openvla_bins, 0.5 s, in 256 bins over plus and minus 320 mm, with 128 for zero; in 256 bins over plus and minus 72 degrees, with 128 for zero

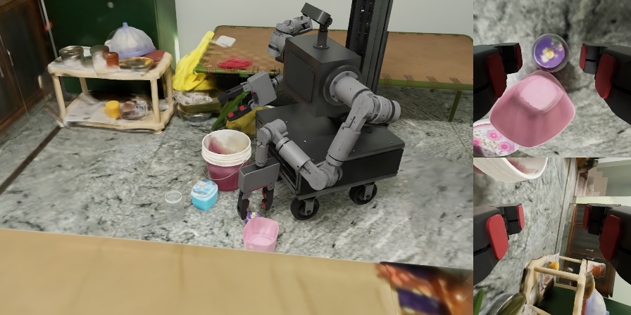R -60 -263 2258, -87 48 -6, -35 -71 -62, 106. L 82 246 1935, -5 74 67, 90 -25 35, 106. Camera 1402, 0 -83 -56

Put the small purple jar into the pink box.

128 128 128 128 128 128 255 127 129 131 128 129 128 106
